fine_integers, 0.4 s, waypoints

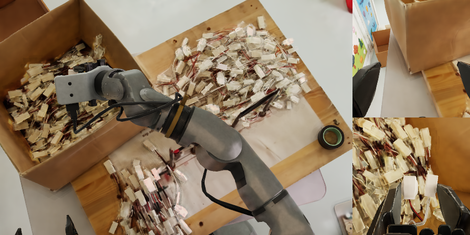R 465 46 130, 62 42 -66, 78 -36 50, 38. L 231 216 147, 92 -23 -32, -24 -97 1, 82. Camera 107 19 873, 25 -14 -96, -48 -87 0
46463,4570,12953,22121,17372,12608,3822,23109,21556,14666,24213,-2841,17323,8180

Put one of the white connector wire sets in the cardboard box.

46699,4951,12120,21398,17745,12362,0,23112,21572,14674,24214,-2835,17328,8180
